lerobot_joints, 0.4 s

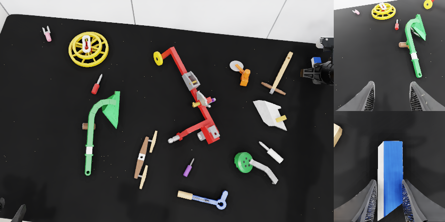R joints -11 130 -106 5 42 -17, 553 -394 29, 48 -2 -88, 5 -100 5, 25. L joints 1 4 -31 -7 63 13, 116 287 196, 84 -7 -54, -15 -99 -9, 37. Camera 103 -8 800, 36 3 -93, 9 -100 0
{"right_j1.pos": -11.4, "right_j2.pos": 130.0, "right_j3.pos": -105.7, "right_j4.pos": 4.5, "right_j5.pos": 41.9, "right_j6.pos": -16.6, "right_grip.pos": 26, "left_j1.pos": 1.0, "left_j2.pos": 3.8, "left_j3.pos": -30.8, "left_j4.pos": -6.6, "left_j5.pos": 62.8, "left_j6.pos": 13.1, "left_grip.pos": 37}

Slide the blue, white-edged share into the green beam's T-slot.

{"right_j1.pos": -6.9, "right_j2.pos": 116.8, "right_j3.pos": -88.9, "right_j4.pos": 0.1, "right_j5.pos": 27.8, "right_j6.pos": -22.3, "right_grip.pos": 0, "left_j1.pos": -2.5, "left_j2.pos": 12.8, "left_j3.pos": -34.2, "left_j4.pos": -10.2, "left_j5.pos": 59.6, "left_j6.pos": 18.4, "left_grip.pos": 19}
